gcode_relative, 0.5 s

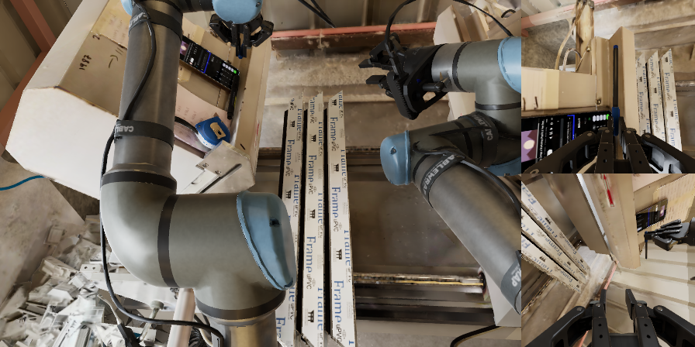R 682 -73 519, 61 62 -49, 29 40 87, 32. L 779 194 516, 24 18 -95, -5 -98 -20, 11. Camera 3 9 1060, 61 16 -78, 9 -99 -13

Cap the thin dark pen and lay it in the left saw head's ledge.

T1 G91 G1 X0.2 Y-1.7 Z0.3 A0.0 B0.0 C0.0 S31.5
T2 G91 G1 X15.7 Y14.1 Z-12.0 A3.6 B-1.1 C-0.7 S0.1
